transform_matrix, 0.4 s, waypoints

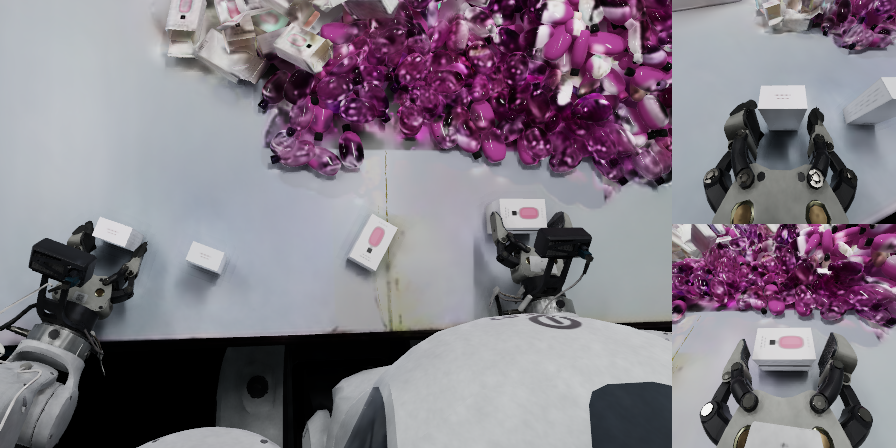R 285 -215 58, 97 -1 -26, -1 -100 0, 100. L 251 413 42, 88 -32 -35, -35 -94 0, 65. Camera 147 212 852, 15 -15 -98, -3 -99 14
right matrix: 0.260 -0.007 0.966 0.285 0.002 -1.000 -0.008 -0.215 0.966 0.004 -0.260 0.058; gripper: 0.100
left matrix: 0.329 -0.346 0.879 0.251 -0.122 -0.938 -0.324 0.413 0.937 -0.001 -0.351 0.042; gripper: 0.065

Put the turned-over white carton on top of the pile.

right matrix: 0.299 0.116 0.947 0.285 0.040 -0.993 0.109 -0.207 0.953 0.006 -0.302 0.098; gripper: 0.101
left matrix: 0.491 -0.347 0.799 0.254 -0.187 -0.938 -0.292 0.412 0.851 -0.006 -0.525 0.045; gripper: 0.066
